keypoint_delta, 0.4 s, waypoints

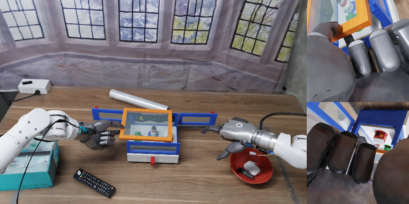R 247 767 585, -34 91 23, 46 37 -80, 92, tips -64 -109 235, -61 -221 234, -17 -140 136, 2 -141 135, 18 -144 125. L -95 777 664, 98 5 22, -5 100 -1, 8, tips -54 155 223, -55 173 224, -28 144 137, -6 148 132, 11 151 128. Camera 918, 2 69 72, 100 -3 0

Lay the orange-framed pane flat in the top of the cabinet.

R500500500498498504502501497t500500500i500501500 L502503493500492500500509500t500500500m500500500l500500500
